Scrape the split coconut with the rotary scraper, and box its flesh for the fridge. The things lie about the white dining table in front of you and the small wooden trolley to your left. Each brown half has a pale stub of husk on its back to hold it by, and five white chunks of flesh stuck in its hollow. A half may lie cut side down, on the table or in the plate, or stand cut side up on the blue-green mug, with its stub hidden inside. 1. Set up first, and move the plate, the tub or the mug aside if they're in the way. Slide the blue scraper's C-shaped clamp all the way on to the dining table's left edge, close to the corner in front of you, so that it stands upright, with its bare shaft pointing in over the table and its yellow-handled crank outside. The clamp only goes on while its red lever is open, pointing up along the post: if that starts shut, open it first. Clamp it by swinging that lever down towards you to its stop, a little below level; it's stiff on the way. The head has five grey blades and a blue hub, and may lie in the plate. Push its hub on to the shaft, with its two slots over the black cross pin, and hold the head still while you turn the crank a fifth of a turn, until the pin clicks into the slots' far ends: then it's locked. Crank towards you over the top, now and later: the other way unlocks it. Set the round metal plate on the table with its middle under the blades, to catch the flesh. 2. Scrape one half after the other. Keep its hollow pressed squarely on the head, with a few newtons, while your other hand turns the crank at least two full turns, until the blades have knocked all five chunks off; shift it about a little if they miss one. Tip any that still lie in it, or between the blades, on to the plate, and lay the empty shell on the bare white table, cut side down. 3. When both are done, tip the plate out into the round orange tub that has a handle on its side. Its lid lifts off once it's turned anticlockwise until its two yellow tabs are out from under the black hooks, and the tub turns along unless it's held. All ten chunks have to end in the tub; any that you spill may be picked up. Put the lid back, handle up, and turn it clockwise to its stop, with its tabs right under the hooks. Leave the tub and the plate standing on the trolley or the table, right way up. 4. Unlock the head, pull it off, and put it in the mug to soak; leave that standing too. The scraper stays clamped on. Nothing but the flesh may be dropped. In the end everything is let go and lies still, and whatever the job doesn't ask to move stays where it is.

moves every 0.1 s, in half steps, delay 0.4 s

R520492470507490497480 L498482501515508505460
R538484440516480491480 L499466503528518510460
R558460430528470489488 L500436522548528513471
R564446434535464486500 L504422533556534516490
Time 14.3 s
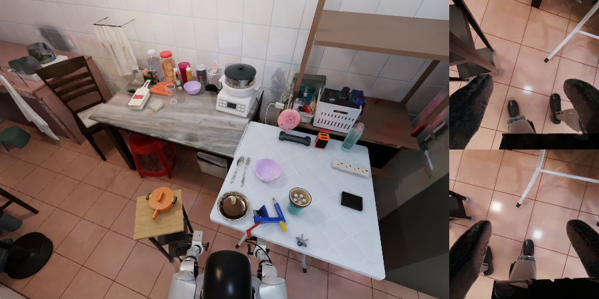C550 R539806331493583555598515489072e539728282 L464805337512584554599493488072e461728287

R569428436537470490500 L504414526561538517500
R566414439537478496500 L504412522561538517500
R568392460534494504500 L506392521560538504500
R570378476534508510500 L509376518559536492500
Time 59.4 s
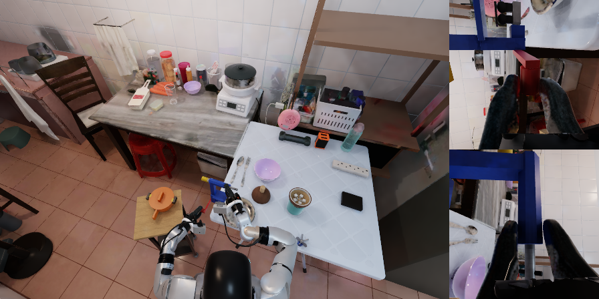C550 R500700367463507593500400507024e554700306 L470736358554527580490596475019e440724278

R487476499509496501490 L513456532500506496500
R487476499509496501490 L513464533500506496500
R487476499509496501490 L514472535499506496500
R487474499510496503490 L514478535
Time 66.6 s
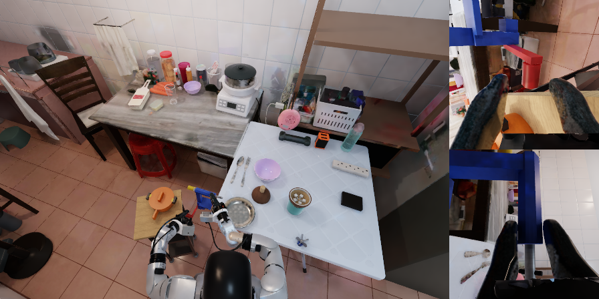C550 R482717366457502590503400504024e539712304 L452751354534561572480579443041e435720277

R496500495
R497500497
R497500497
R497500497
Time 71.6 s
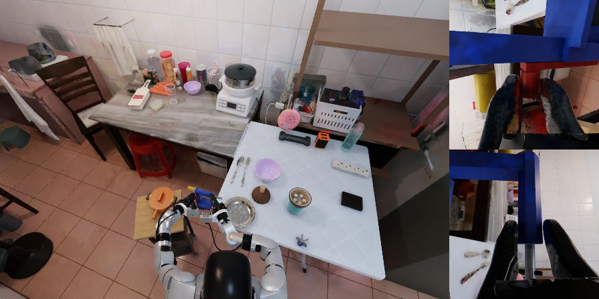C550 R482718365456502590503400504024e539712304 L460738374547538580487592464019e440715295

R510532503 L507534501
R519524503 L515526500
R532512505 L529514503
R539504506 L539506506
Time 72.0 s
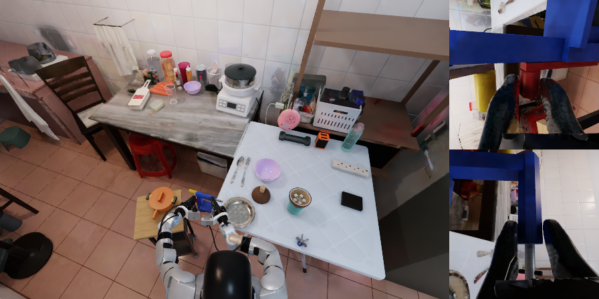C550 R482727365457502590503400504024e538715301 L460746375547538580487592464019e442714298

R546502508 L543504506
R546502508 L543504506
R543502506 L541504505
R540504503 L538504502
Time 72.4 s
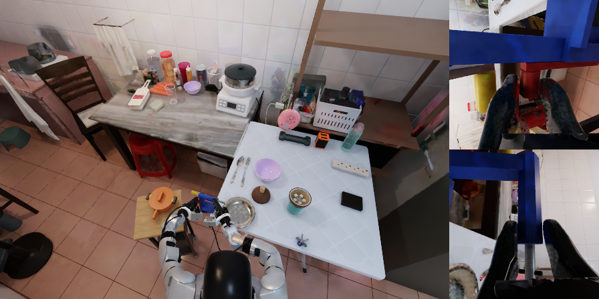C550 R486730366456502590503400503024e540716300 L463749375546537580487592464019e444715299

R535506501 L530504499
R532506498 L523506497
R527508498 L513506499
R525508499 L506508500
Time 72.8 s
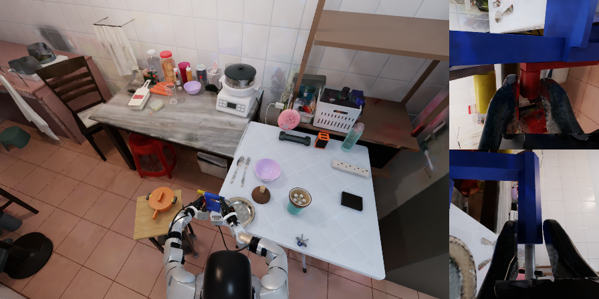C550 R493730367456502590502400503024e546716299 L471749376546538580487592464019e447717298

R519508499 L500508500
R515508500 L496508501
R513508501496504500490 L496508501
R513508501496504500490 L496508500
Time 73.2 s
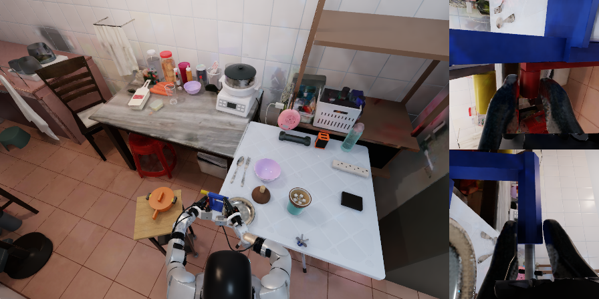C550 R497730367455501589503400502024e550715298 L475749376547537580488593465019e449718298

R513508501496504500490 L496508500
R513508501 L496508500
R513508501 L496508500
R513508501 L496508500
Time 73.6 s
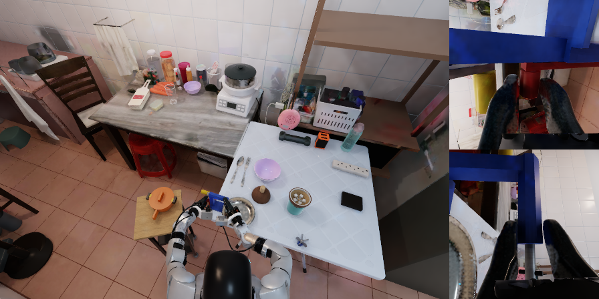C550 R497730366455501589503400503024e550715298 L475749377548537580488593465019e449718298

R514508503 L496508500
R514508503 L496508500
R514508503 L496508500
R514508503 L496508500
R514508503 L496508500
R512508502 L496508500
R512508502 L496508500
R512508502 L497504493506502498490
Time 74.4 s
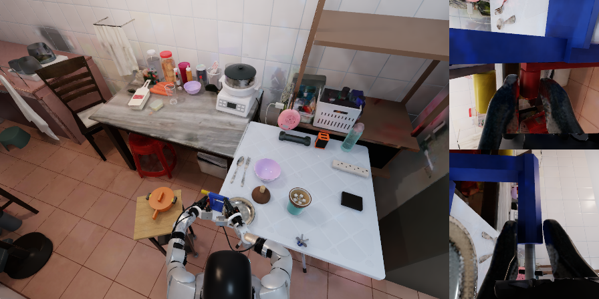C550 R497730366454501589504400503024e550715298 L475749377548537580488593465019e449718298

R512508502 L497500486512506493490
R512508502 L493500477511504496490
R512508502 L490504470506500500490
R512508502 L488508464501492504490
R510506503 L484512461500488504490
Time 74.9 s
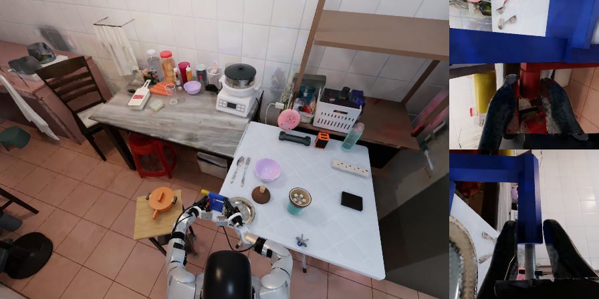C550 R497730366454501589504400503024e550715297 L475749376548534581488594467019e449719297

R510506503 L484518459499486503490
R510506503 L484524459501486502490
R510506503 L484530461501486504490
R510506503 L485534463500486504490
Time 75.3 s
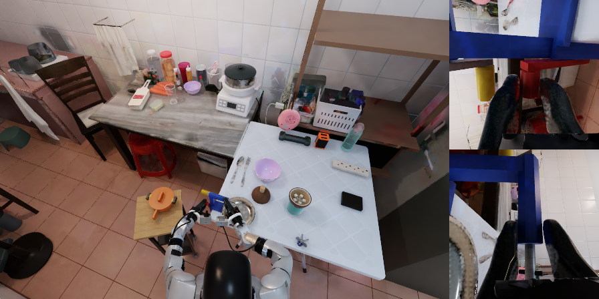C550 R497730366454501589504400503024e551715297 L473749371547530583489595472019e447722291

R510506503 L487540467500486504490
R510506503 L488544470500486504490
R510506503 L490550474500486506490
R510506503 L491554478499486507490
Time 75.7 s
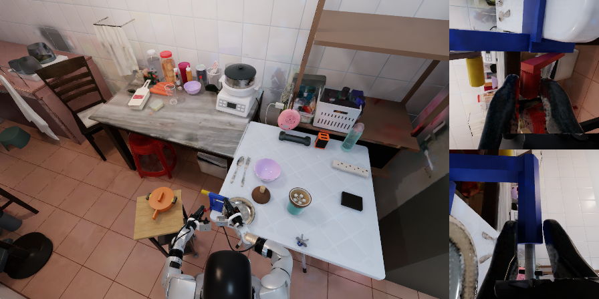C550 R497730366454501589504400503024e551715297 L470753364539529587490596472019e446726282

R510506503 L491564478494486507490
R510506504 L490578476488486509490
R512506504 L489586478484486509490
R512506504 L489596478478486511490
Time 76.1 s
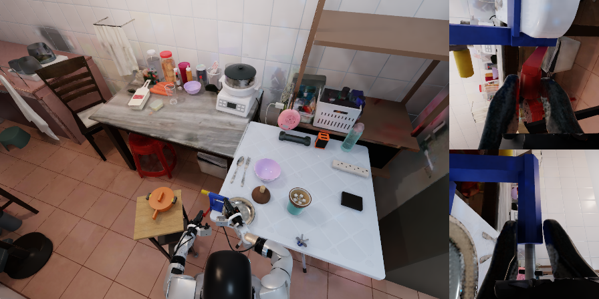C550 R497730366454501589504400503024e551715297 L469757361531526591492597476019e448728278

R513506506499506498490 L492602480472488511490
R513506506499506498490 L497588493480490510490
R512506504 L504530499
R512508504 L504520499499498503490
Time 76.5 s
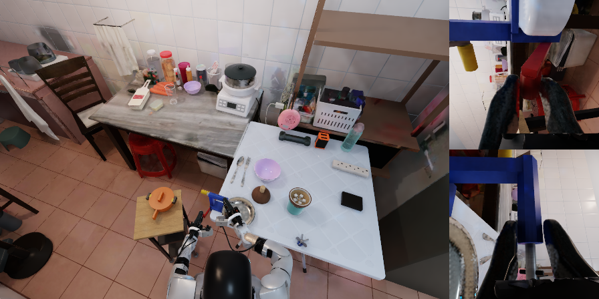C550 R497730366454501589504400504024e550715297 L468760361524518595493598483019e452729278

R512508504 L504518499494498502490
R514506503 L504518499493498503490
R514508503 L504516499490500502490
R514508503 L506516498490500502490
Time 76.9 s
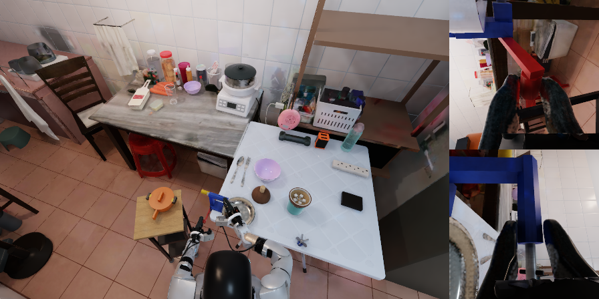C550 R497730366454501589505400504024e550715297 L467772359518526595491596475019e456729282

R513508506 L506516498490502502490
R515508505 L505518496490502502490
R512508504 L505518496488502503490
R515508505 L506516498490502502490
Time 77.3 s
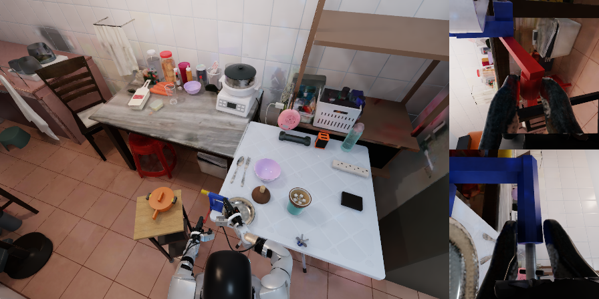C550 R497730366454501589505400504024e550715297 L467772359517525595491597476018e456729282

R515508505 L505516496490500502490
R515508505 L505518496490502502490
R512508504 L505516496490502502490
R513508506 L505518496488502503490
R515508505499506496490 L506516498490502502490
R507504501499502498517 L501508497494500500526
R500500500500500500517 L499500498500500500526
R515498473500500500514 L499490477504502499518
R516496444 L502480461503506497500
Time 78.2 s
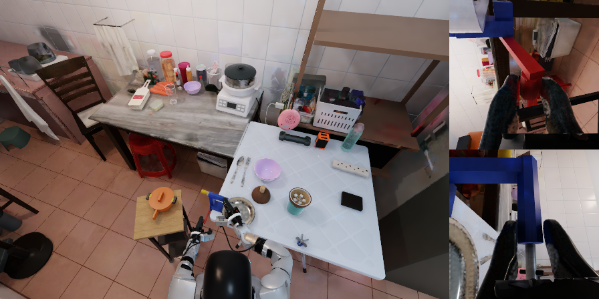C550 R497730366454501589505400504024e551715297 L467772360517525595491597476018e456729282

R542490423490502508500 L503452460500514489500
R555484416481506518500 L510426472502524482500
R575478423469514530500 L517402483500532472500
R584474434463520536500 L519396484498536468500
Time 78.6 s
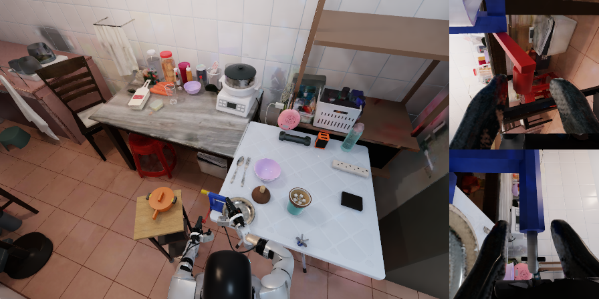C550 R503731363458502591504400504040e555715294 L464774355515529594490595472043e454729279

R591476442458524540500 L522394485495540465500
R594480443458524540500 L522398485492540464500
R594480445458524540500 L527404487488540464500
R593480446459524542500 L532408489488540464500
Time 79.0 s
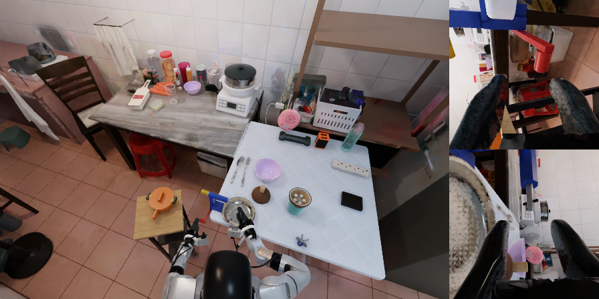C550 R518730350467513593517404520040e567713281 L463761351530529591495596471043e445728270

R589484447461524543500 L541414490486540465500
R590484451462526541500 L541422490485538467500
R590486456462526541500 L541432490483536468500
R593490457462526541500 L544438491484536470500
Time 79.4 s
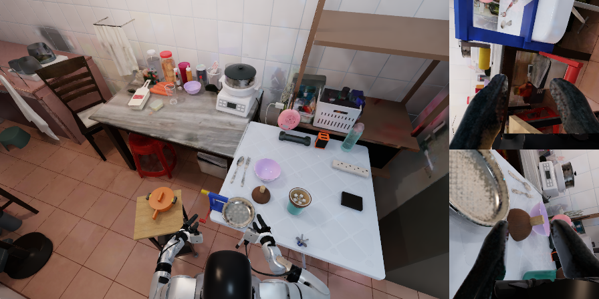C550 R538730339480534592543419540040e575705265 L466746350555528579504593464043e437723272

R598498459464528540500 L544446491482534471500
R600498460464528540500 L540448493483532472500
R601510456462530539500 L534456493484526476500
R604516452459530538500 L530458494487524479500
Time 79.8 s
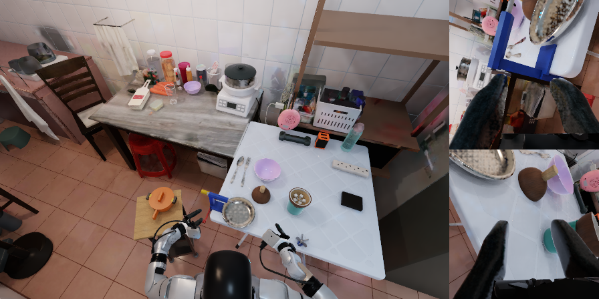C550 R555731328486555582567444549040e578694252 L474734349575524562510588454043e434719279

R602522449459530538500 L516472496492514486500
R599524446458530536500 L506482498498506490500
R587522453463528532500 L499492496
R574520458468524528500 L497490499
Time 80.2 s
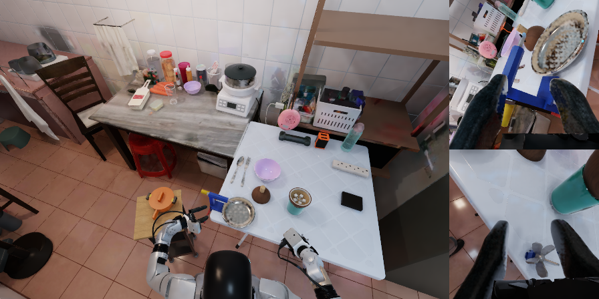C550 R570732322485568572582468547040e577690246 L480727349586520547511582444043e435717285

R545514471481516518500 L497490499
R522510480489508511500 L497490499
R504506490495502504500 L497490499
R501504493 L497490499
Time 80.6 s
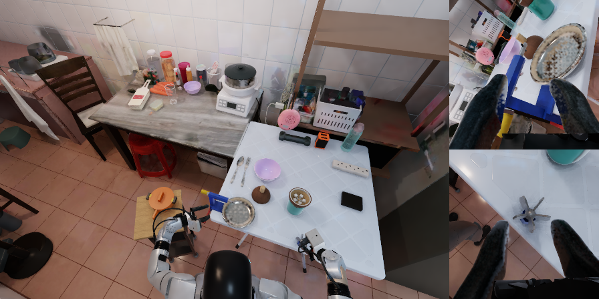C550 R586736314482580558593494537040e578687248 L482726348589519542511580441043e435716287

R502502495 L498492501
R502502495 L498492501
R502502495 L497492499
R504502494 L499490498
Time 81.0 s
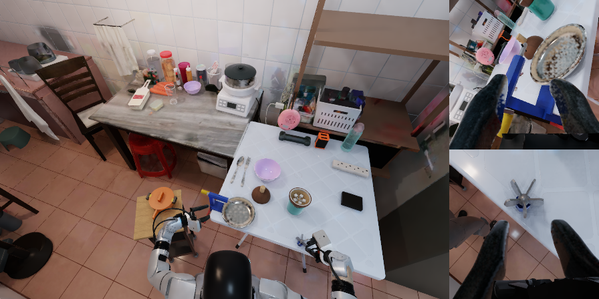C550 R589737311480582553594501533040e579686250 L482726348589519542511580441043e435716287

R502502495 L500488500
R502502495 L500488500
R505502496 L500488500
R503502497 L500488500
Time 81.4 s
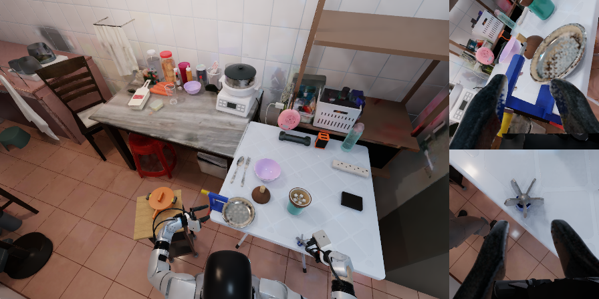C550 R589737312480582553594502534040e579686250 L481726348588519543512580441043e435716287

R505502496 L499488498
R502502495 L499490498
R502502495 L500492500
R502502495 L498494501
R504502494 L498494501
R500516500501502502480 L498494501
R495528509501500504480 L498494501
R491538514501500504488 L496496501
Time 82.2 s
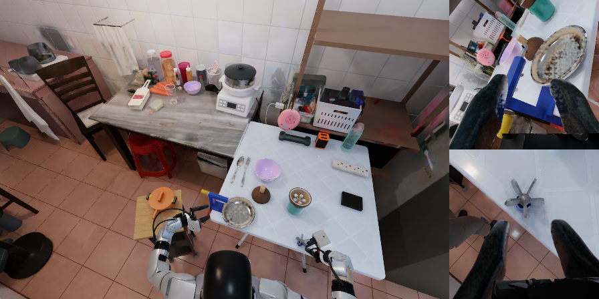C550 R589737311480582553594502534040e579686250 L482725348589518542512580441043e435716287

R492546512 L496496501
R493546514 L498496501
R492546512 L496496501
R496534501 L496496501
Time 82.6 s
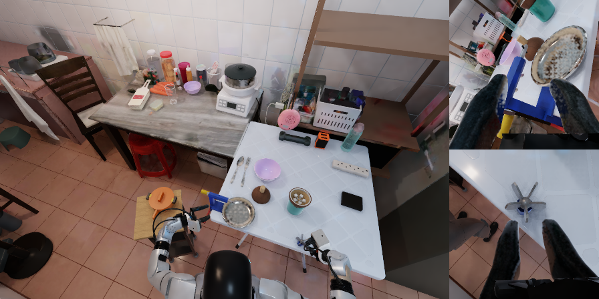C550 R588739313479581554594502534021e579688251 L482725348589518542512580441043e435716287

R500522494
R501512493
R501506497
R501504497
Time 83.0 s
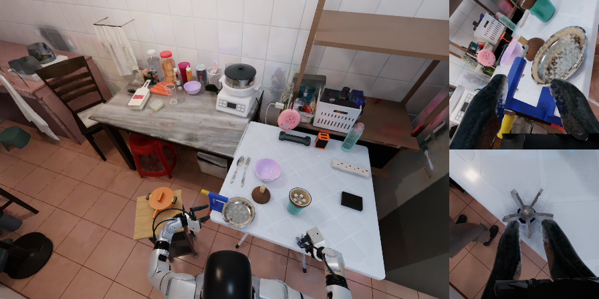C550 R586745317478581555594503534021e579692254 L482725348589517542512580442043e435716287

R501504497
R501502497
R501504497
R501504497
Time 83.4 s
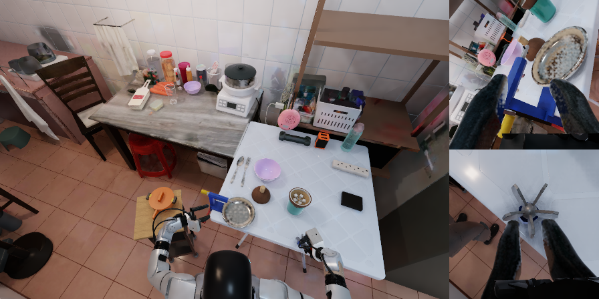C550 R586747317478581554594503534021e579693255 L482724348589517542513580442043e435716287

R501504497
R501504497
R501502497
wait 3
R504500499502498499480
R506500498503498501480
R506500498503498501492
hold
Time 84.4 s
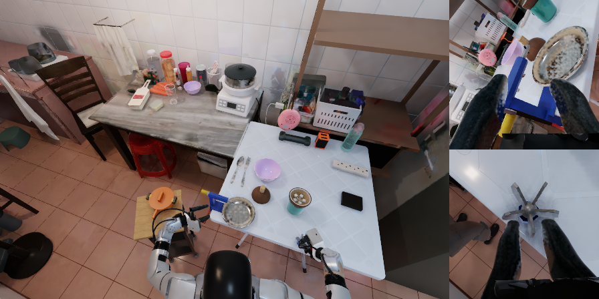C550 R586747317478582554594503533021e579693255 L481724348589517543513580442043e435716287

R499472498
R497444499
R480434519509510516498
R462438541521522530498
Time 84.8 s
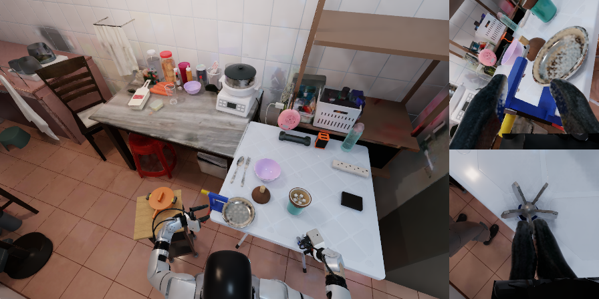C550 R587747317478581555594503534003e579692254 L481724348589517543513580442043e435716287

R452468547526532543498
R449490544526534548498
R447502545524532551498
R445508541522532549498
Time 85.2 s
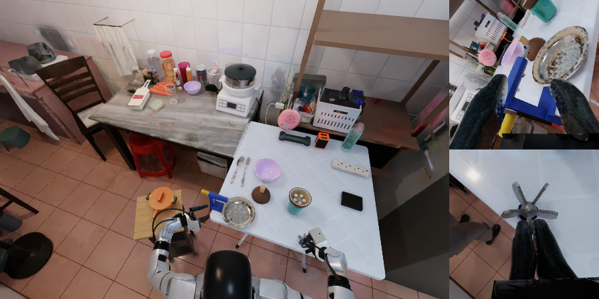C550 R586740317477579556595506531003e579690253 L481724348589517543513580442043e435716287

R442508543520530550498
R438506544521528552498
R432500544518522555498
R425496545515520559498
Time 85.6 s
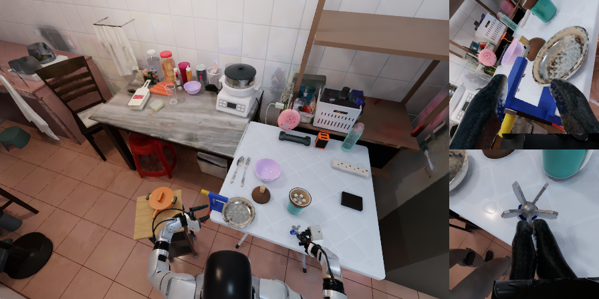C550 R577738326471559575594532511003e576701252 L481724348589517543513580442043e435716287

R418490543511512560498
R410486540508506564498
R405482538504498563498
R403480537502494564498
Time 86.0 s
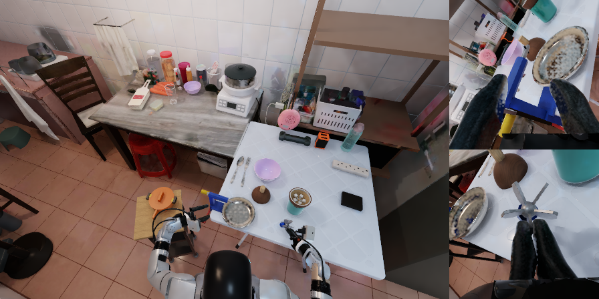C550 R568740333469542585582557502003e571712253 L481724348589517543513580442043e435716287

R400476535500486565498
R399474532498482565498
R396474531498480565498
R392472530498480565498
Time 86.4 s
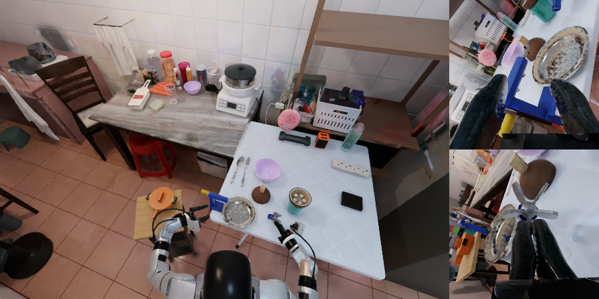C550 R552737342461524589553585501003e563721259 L481724348589517543513580442043e435716287

R400476529499484552498e439528546
R406480524500486537498e434524539
R423486518501490519498
R443490514501494504498
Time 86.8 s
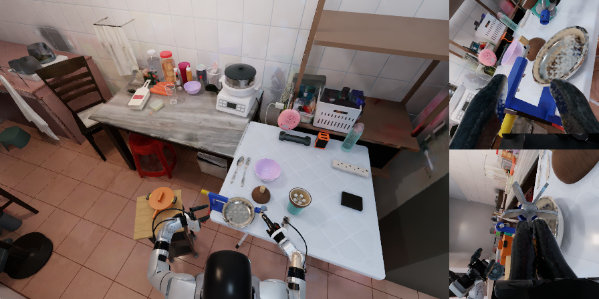C550 R539734347450509586522597503003e557725265 L481724348589517543513580442043e435716287

R458490508503494501498
R468486502504492500498
R474482500507492501498
R476484499505492502498
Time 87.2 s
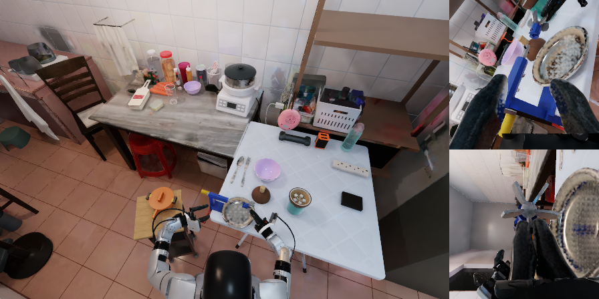C550 R526732352446500584501600501003e548729271 L481724348589517543513580442043e435716287

R478484498505492502498
R478484498505492502498
R478482498505492502498
R478482500507494501498
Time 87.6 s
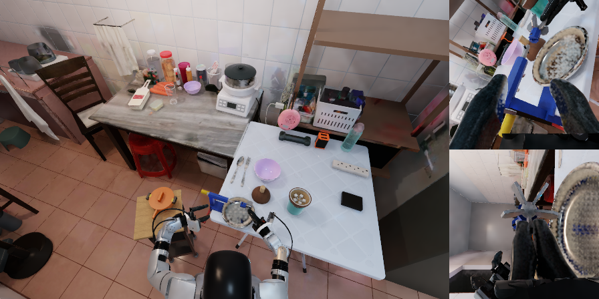C550 R525733353446501584502600500003e547729272 L481724348589517543513580442043e435716287

R478482500507494501498
R478482500507492501498
R478482498505492502498
R478482498505492502498
R478484498505494502498
R478482498506494504498
R478482498505492502498
R477482496505492502498
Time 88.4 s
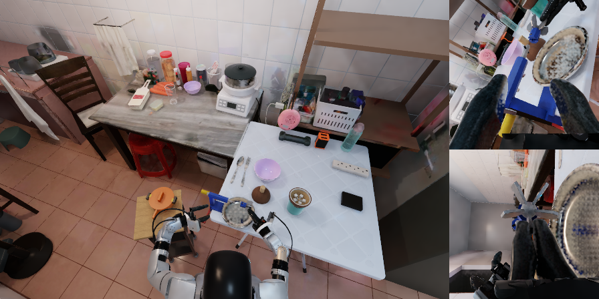C550 R525733353446501584503600500003e547729272 L481724348589517543513580442043e435716287

R477482496505492502498
R478480498508494503498
R478482498506494504498
R478482498506492504498
R478484498505492502498
